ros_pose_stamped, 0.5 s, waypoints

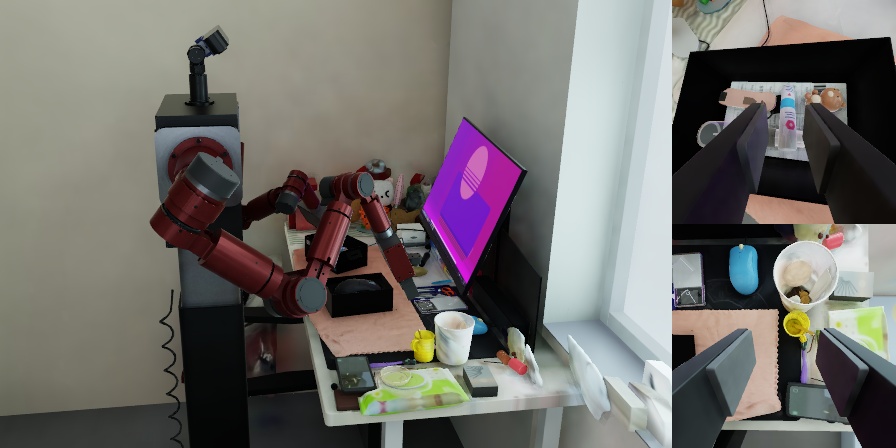R 459 -297 175, 40 0 -91, 1 -100 0, 45. L 365 271 83, 43 38 -82, 50 -85 -13, 25. Camera 79 -1767 882, 13 93 -34, 99 -14 0
right_pose: {position: {x: 0.4591, y: -0.2971, z: 0.1751}, orientation: {x: 0.978, y: 0.003, z: 0.207, w: 0.000}}
right_gripper: {position: 0.0452}
left_pose: {position: {x: 0.3653, y: 0.2713, z: 0.0831}, orientation: {x: -0.926, y: -0.232, z: -0.265, w: 0.137}}
left_gripper: {position: 0.0253}

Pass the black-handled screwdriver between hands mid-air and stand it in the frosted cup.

right_pose: {position: {x: 0.4591, y: -0.2968, z: 0.1752}, orientation: {x: 0.978, y: 0.003, z: 0.207, w: 0.000}}
right_gripper: {position: 0.0445}
left_pose: {position: {x: 0.3773, y: 0.2644, z: 0.1303}, orientation: {x: -0.936, y: -0.188, z: -0.276, w: 0.116}}
left_gripper: {position: 0.0287}
